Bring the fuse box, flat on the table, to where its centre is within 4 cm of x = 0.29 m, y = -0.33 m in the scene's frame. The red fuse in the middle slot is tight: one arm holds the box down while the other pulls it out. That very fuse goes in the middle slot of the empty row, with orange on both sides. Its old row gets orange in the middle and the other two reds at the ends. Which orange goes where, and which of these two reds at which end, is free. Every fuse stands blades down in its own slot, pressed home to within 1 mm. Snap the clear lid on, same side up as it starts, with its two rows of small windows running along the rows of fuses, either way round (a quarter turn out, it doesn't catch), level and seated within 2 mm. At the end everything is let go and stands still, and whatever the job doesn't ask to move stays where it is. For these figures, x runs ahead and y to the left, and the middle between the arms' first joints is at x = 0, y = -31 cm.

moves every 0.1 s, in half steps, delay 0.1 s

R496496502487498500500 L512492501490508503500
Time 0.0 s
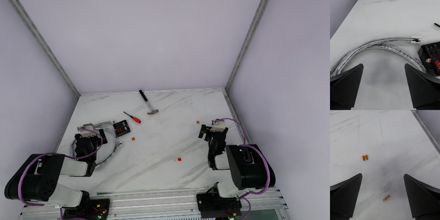C552 R564695366513521597599503486085 L395694358471521593596507528084

R492490504476494499500 L522484501480518507500
R488488509458490498500 L536486500463534512500
R484486518448486498500 L545486504455546516500
R477514513427482497500 L560500503441560521460
R476546502407480497500 L569518495429568524460
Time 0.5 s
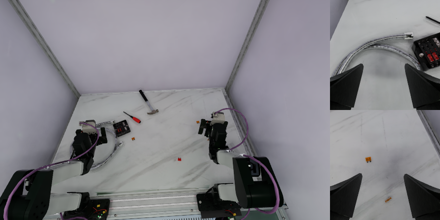C552 R563690369511531595599502488085 L398691358479530593598513517084

R472556504398476495460 L578520494425572526460
R467558507394474494460 L582510495431572525473
R464560510395474495462 L586510496432572523478
R467554510400474496488 L592520492432574523490
R464550510410474496493 L589526490431572525500
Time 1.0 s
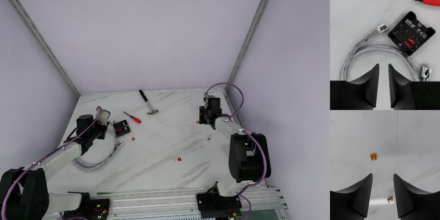C552 R558693382502575566600497501039 L412689362509564577591526468019

R464546510418474498500 L585522487432572523500
R469548517443480499500 L579520490435572523500
R475548526463484499500 L570520488436570521500
R484534505478488499500 L558522487444564517500
R485512496486492499500 L548520486448556515500
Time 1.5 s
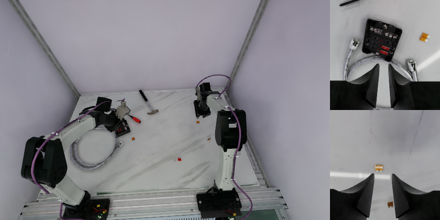C552 R554703393497593536599499511036 L428693367522588542566518427019

R487494490493492500500 L540526493463542509500
R488488496496494499500 L540530508476530505500
R488488499497494500500 L527522501484518501500
R488490499497494500500 L520508497491512498500
R488490499497494500500 L512492497495508496500
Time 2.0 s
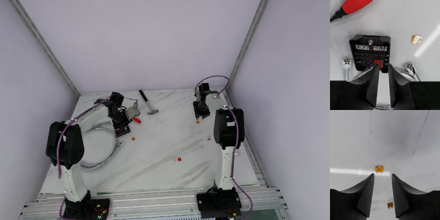C552 R554704392497594533599499512036 L434700369522595521548508413019

R488492499497494500500 L511486499498506496500
R488492499498494499500 L510484500499504494500
R488492499498494499500 L510484500499504494500
R488492499 L510484500499504494500
R488492499 L511486499499504494500
R490492500 L510484500498504493500
R490492500 L510486500498504493500
R491492498 L511484499499504494500
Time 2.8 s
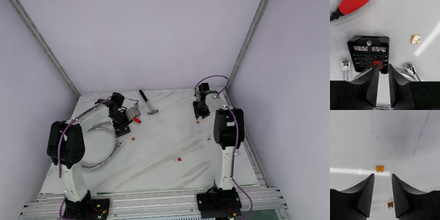C552 R553704392497595533599499513036 L434700369522596520547507412019

R493494500 L513484500498504496500
R494494498 L511486499498504496500
R494494498 L510486500
R496494499 L510486500
R496494499 L510486500
R496494499 L510486500
R496494499 L510486500
R496494499 L510486500
R496494499 L510490500
R496498499 L507496498
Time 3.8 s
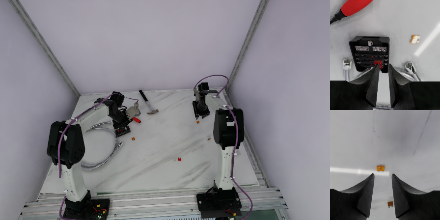C552 R553703392496595532599499514036 L435699370523595520547507412019

L505500494
L504500495
L505500496
L505500496
L504500498
L507506498
L510512497
L510514497497502498500
L508520496494502498500
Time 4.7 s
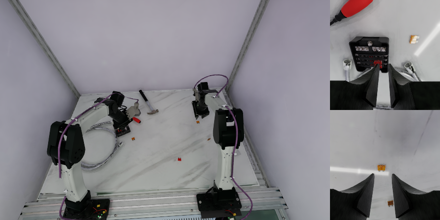C552 R553703392496595532599499514036 L435698369523595519546507412019

L505524496493502500500
L505524496493502500500
L505522496494502498500
L504518498494500498500
L504516498
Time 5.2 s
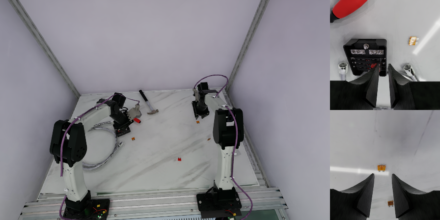C552 R553703392496595532599499515036 L436702369523596516546504411019

L502520497496500499500
L502520497493500500500
L502518497
L502520497
L504518495496500499500
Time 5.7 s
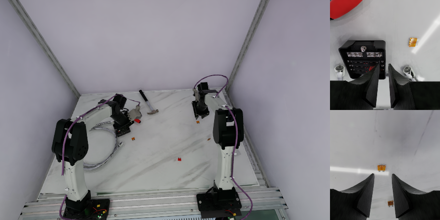C552 R553703392496595532599499515036 L436705368522597513546502411019

L502516497496500499500
L502520494493500500500
L502524494493500500500
L502522494493500500500
L500500500500500500500
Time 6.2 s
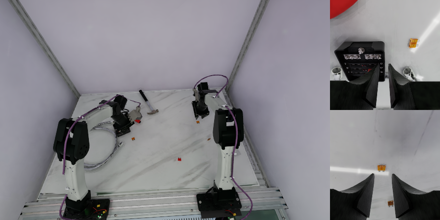C552 R553703392496595532599499515036 L435706368522597512546500411019

hold
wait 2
L500502500500500500481
L500502500500500500481
L500502500500500500489
hold
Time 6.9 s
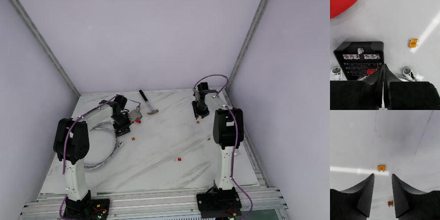C552 R553703392496595532599499515036 L435706368522597512546500411002

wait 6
L500490503503500500498
L502480504506500499498
L501470506508500499498
L501462508510500497498
L514450498510514497498
L524440488511526499498
L541436476511550499498
L554434463510570497498
L567438448508586499498
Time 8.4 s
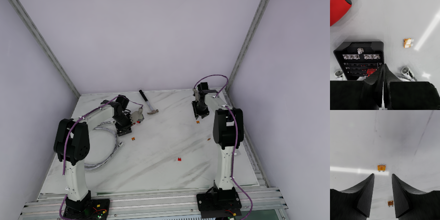C552 R553703392496595532599499515036 L439705366522597510533502406002

L577446436507594498498
L587452426506598499498
L593458418504598498498
L593468412503598500498
L589474410503596500498
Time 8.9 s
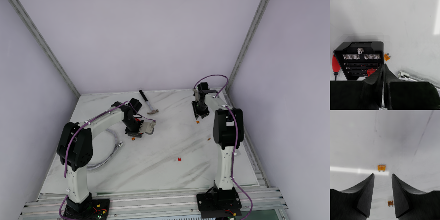C552 R553703392496595532599499515036 L456701356525597499477505403002

L581480414503596500498
L574484416500596500498
L559490427500588500498
L547494438499582502498
L538504454497562500498
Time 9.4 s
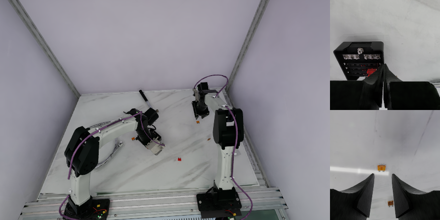C552 R553703392496595532599499515036 L474701342520597487427506432002

L532514462496546502498
L518512476496526502498
L508502486496514502498
L499492494497506500498
L498488496
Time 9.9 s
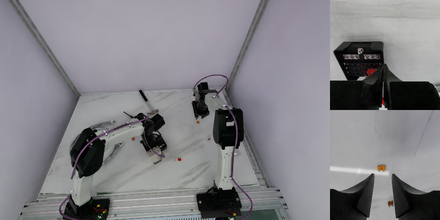C552 R553703392496595532599499515036 L479704337515597483413505451002

L498488496
L498488496
L498488496
L498488496
L498490496
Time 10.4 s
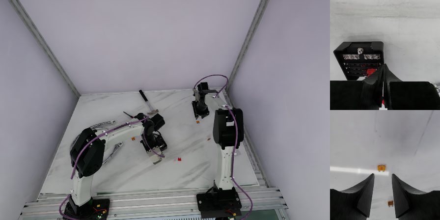C552 R553703392496595532599499515036 L479703337515597483412505452002

L496494495
L498498493
L499498494
hold
hold
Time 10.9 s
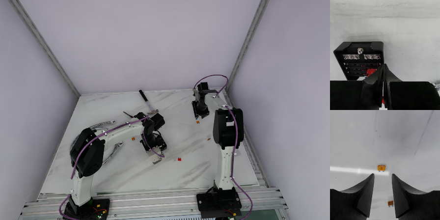C552 R553703392496595532599499515036 L478703336514597482412504453002

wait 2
L501504498
L501510498497500500498
L498514499
L498516499496500502498
L497520498
L498520496496500505498
L498520496
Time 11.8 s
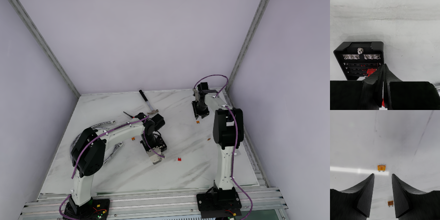C552 R553703392496595532599499515036 L479704336514597480412503453002

L498520496
L496520499496500505498
L496520499
L494522498
L495520496496500505498
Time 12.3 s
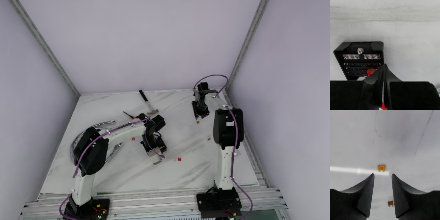C552 R553703392496595532599499515036 L478706335512597478412500453002

L495520496
L495524496496500505498
L494528495495498506498
L500500500500500500498
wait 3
L500502500500500500517
L500502500500500500517
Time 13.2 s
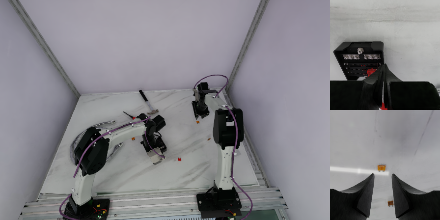C552 R553703392496595532599499515036 L478706335512597478412500453002

L500502500500500500515
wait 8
R497508500499504502500 L502488501502500497500
R493514502499506502500 L502474504506500495500
R494522501496506502500 L505462506509500492500
R494528498494504501500 L507450508511500489500
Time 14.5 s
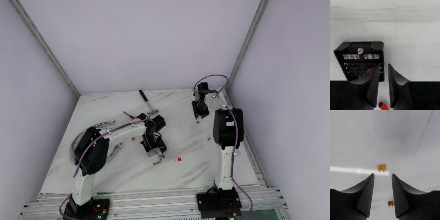C552 R552704392496595532599499514036 L478706335512597478412500453018

R497534498493504500500 L508444506513486483500
R497532498493504500500 L508442503514474475500
R498522499 L507454500512458469500
R499514502 L504468501508448466500
R499506504 L510472513510432457500
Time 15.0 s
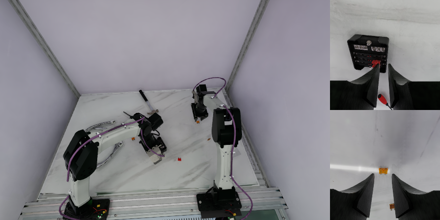C552 R552708391496596528599500514036 L480699335524596485417512445018

R499504504 L516468525513418447500
R499504504 L512464524514410443481
R499506502 L509456524515406438481
R499506502 L501454521516404437490
R499506502 L497456520516404437500
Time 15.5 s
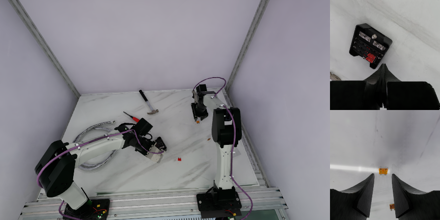C552 R552708391496596528599500514036 L478697332547588506454531417000

R499506502 L490458520516402439500
R499506502 L490456520517402438500
R500506500 L487456517519400439500
R500506500 L482458514519400436500
R500506500 L476458515519398436500
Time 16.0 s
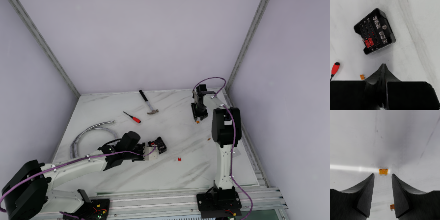C552 R552708391496596528599500513036 L473696330558574535505540409000

L471458515520396435500
L469458514520394435500
L466460512521394433500
L460464510521394433500
L454470505521392433500
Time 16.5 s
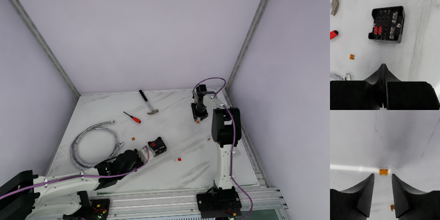C552 R552709391496596528599500513036 L469695325547554570562537430000

L448474503520392435500
L444482500520394437500
L446492499518402443500
L451492498519410452500
L459484501520418457500
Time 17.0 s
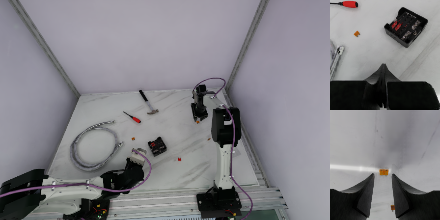C552 R551709391496596527599500512036 L465695321519541590595517473000

L462476504522426459500
L472472504521438466500
L482472504521450473500
L485472506521464483500
L481474508520476490500
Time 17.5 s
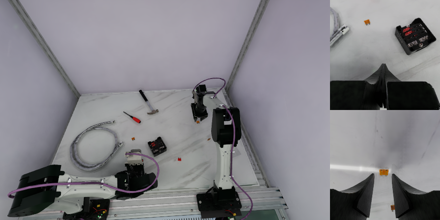C552 R551709391496596527599500512036 L465694319495537593600498506000

L474478511520484497500
L479478511520488500500
L483476512519492502500
L486476512519492502500
L487476513519492502500
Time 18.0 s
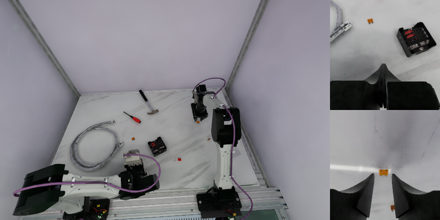C552 R552709391497596527599500512036 L464694319491537593599494512000

L487476513519492502500
L489476511519494502500
L490476513519494502500
L490476513518494503500
L489476511518494503500
L489476511518494503500
L490476513519494502500
L490476513517494501500
L490476513517494501500
L489476511518494503500
L489476511518494503500
L490476513518494503500
L490476513517494501500
L490476513517494501500
L490476513517494501500
L490476513519494502500
L490476513518494503500
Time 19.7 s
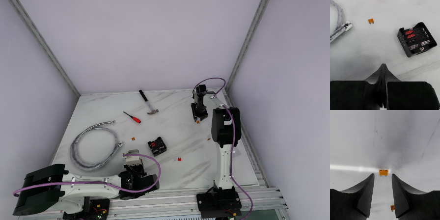C552 R552709391497596528599500512036 L464694319490536593599494513000

L489478511516494502500
L490480510514494501500
R501504498 L491480511514494501500
R500508497 L493480510514494501500
R501512496497500500500 L491480511514496501500
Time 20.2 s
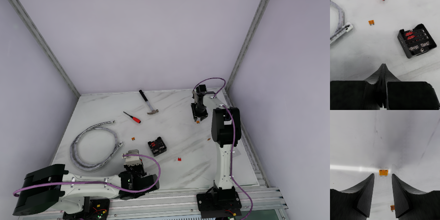C552 R552709391497596528599500512036 L463693319490535593599494513000

R500516493 L493482510514496501500
R500518490493500500500 L493480510514496501500
R500520490493500500500 L490482510513496503500
R501520488493500500500 L490482510513496503500
R500518490494500501500 L490482510513496503500
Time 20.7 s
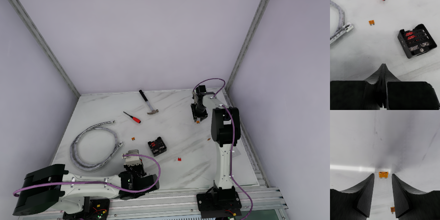C552 R552711391497596527599500512036 L463693319490535593599494513000

R500514490 L491482508513496503500
R500516490494500501500 L491482508513496503500
R501520488493500500500 L493482510513496503500
R500522487493500500500 L491484508512496501500
R500524487493500500500 L492486507512496501500
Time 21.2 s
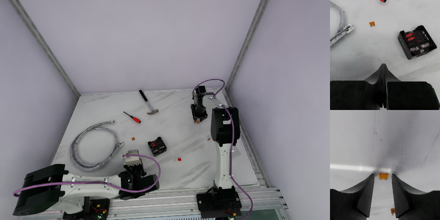C552 R552712391497596526599500512036 L463693319489534593599494513000

R500500500500500500500 L492486507512496501500
L492486507510496503500
R500498500 L492488507509496502500
L495488506509496502500
R500500500500500500464 L495488506510496500500
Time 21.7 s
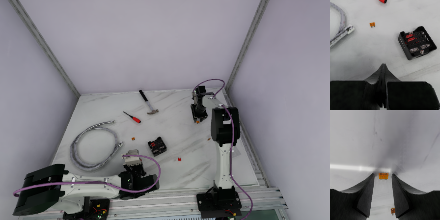C552 R552712391497596526599500512036 L463693320489533594599494514000

R500500497500500500464 L495488506510498500500
R500500497500500500478 L495488506510496500500
R500500497500500500483 L495488506509496502500
R500500497500500500483 L494488505509496502500
R500500497498500499483 L495488506509496502500
L495488506510496500500
L497488508510498500500
L497488508510498500500
R501500496 L495488506509496502500
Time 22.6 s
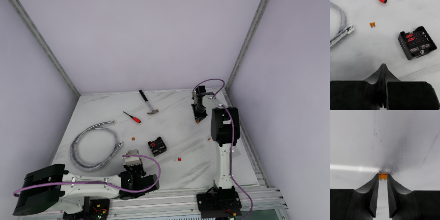C552 R552712392497596527599500512017 L463693320489533594599494514000

L494488505509496502500
L494488505509496502500
L495488506510496500500
L495488506510496500500
L495488506510496500500
L495488506510496500500
L495488506510496500500
L495488506509498502500
L496490505509498502500
L498492503506498502500
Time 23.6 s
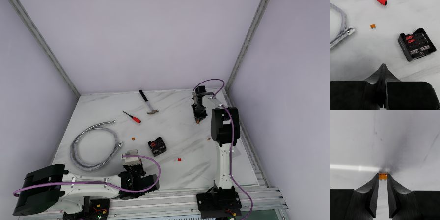C552 R552712391497597526599499512017 L463692320489532594599493514000

L498496503
L498496503
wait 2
R499490504503500502490
R500478507506500502490
R498468509509500502490
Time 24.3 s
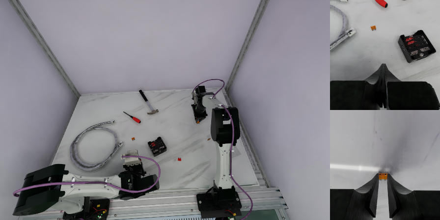C552 R552712391497597526599499512017 L463691320488530595599493515000

R499458512512500501490
R488452483512494501490
R477444457513488503490
R472442441513484503490
R465448433515482504490
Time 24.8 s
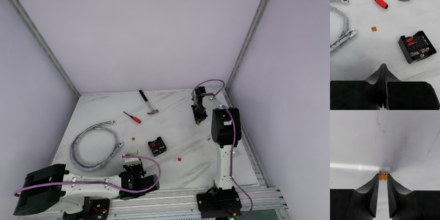C552 R550710387497597525599499514017 L462691320488529595599494515000

R463462436516480505490
R464480432514482505490
R471486450512484504490
R474490465511486506490
R478494473511488506490
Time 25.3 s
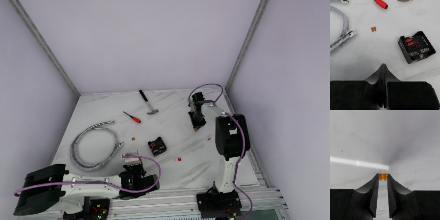C552 R545706373495596527597499522017 L463691320488529595599493515000

R482498468509488504490
R483498467506488505490
R484494475509488504490
R485492483509490504490
R486492482508490506490
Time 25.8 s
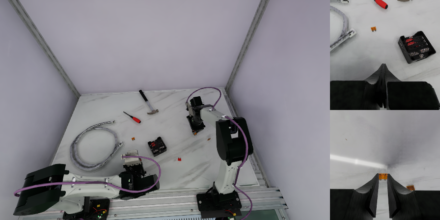C552 R543707367494596527596499526017 L463691320488529595599493515000

R485492483506492505490
R487494480506492505490
R487494480506492505490
R489494484506492505490
R490492493506494505490
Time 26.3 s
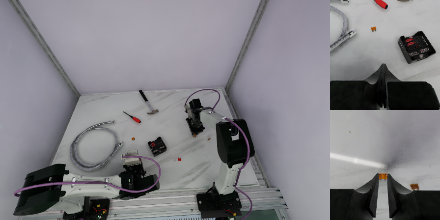C552 R542708363493596527596499529017 L463691320488529595599493515000

R491490498508494506490
R494490498508494506490
R492490497508494506490
R494490495506494505490
R494490495506496505490
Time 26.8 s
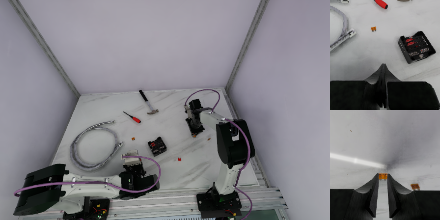C552 R541708363493596528596498529017 L463691320488529595599493515000

R494490495506496505490
R494490495506496505490
R494490495506496505490
R492490497506496505490
R494490498506496505490
R493494500504496505490
R494496498504496505490
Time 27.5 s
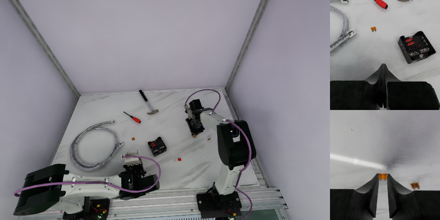C552 R541707363493595529596498529017 L463691320488529595599493515000

R494496498502496504490
R494496498502496504490
R494496498502496504490
R494496498502496504490
R494496498502496504490
R494496498502496504490
R497496498503496502490
R497498498
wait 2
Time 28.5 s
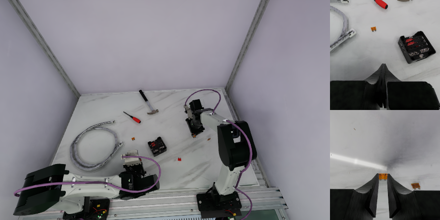C552 R541707363491595529595499531017 L463691320488529595599493515000

hold
R500506497499500502490
R501512496497500500490
R501512496
R502516497496500499490
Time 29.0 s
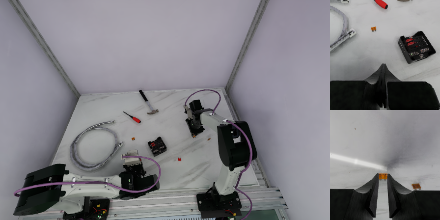C552 R541707363491595529595500531017 L463691320488529595599494515000

R502520494493500500490
R502524494491500498490
R503526492491500498490
R503530492490500497490
R504534491490500497490
R503536490487500497490
R504538488487500497490
R504538488487500497490
